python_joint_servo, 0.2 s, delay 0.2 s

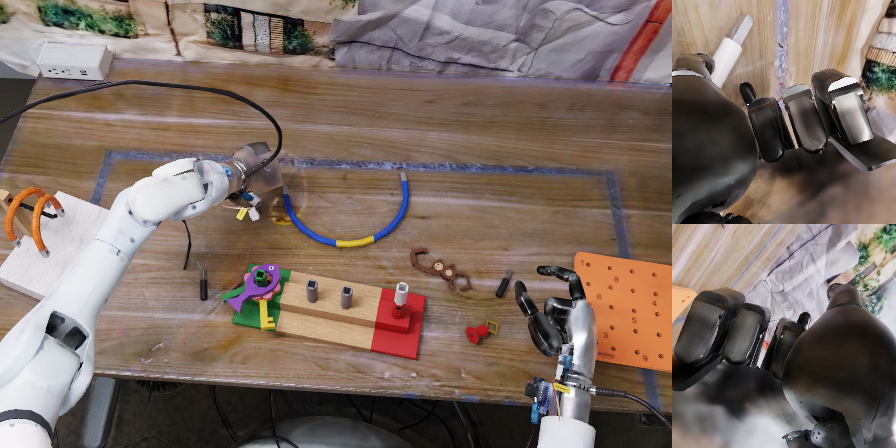R joints -92 -15 9 -114 -4 9 -15, 475 -304 167, 80 60 -8, -60 80 -2, 31, tips -2 -141 244, -1 -183 244, 9 -146 145, 33 -145 138, 48 -147 128. L joints 15 32 41 -68 88 -35 -19, 692 186 34, 32 38 -87, 77 -64 0, 33, tips -38 148 232, -37 190 232, -13 155 133, 7 158 128, 24 168 121. Camera -8 -32 1105, 51 4 -86, 8 -100 0
right.servo_j([-1.610, -0.253, 0.148, -1.998, -0.063, 0.156, -0.260])
right.gripper.move(0.031)
right.move_thumb(-0.002, -0.141, 0.244)
right.move_index(-0.001, -0.183, 0.244)
right.move_middle(0.009, -0.146, 0.145)
right.move_ring(0.033, -0.145, 0.138)
right.move_little(0.048, -0.147, 0.128)
left.servo_j([0.270, 0.567, 0.723, -1.191, 1.530, -0.606, -0.323])
left.gripper.move(0.033)
left.move_thumb(-0.038, 0.148, 0.232)
left.move_index(-0.037, 0.190, 0.232)
left.move_middle(-0.013, 0.155, 0.133)
left.move_ring(0.007, 0.158, 0.128)
left.move_little(0.024, 0.168, 0.121)

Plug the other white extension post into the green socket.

right.gripper.move(0.035)
right.move_thumb(-0.001, -0.141, 0.244)
left.servo_j([0.258, 0.551, 0.742, -1.133, 1.552, -0.598, -0.280])
left.gripper.move(0.036)
left.move_index(-0.037, 0.189, 0.231)
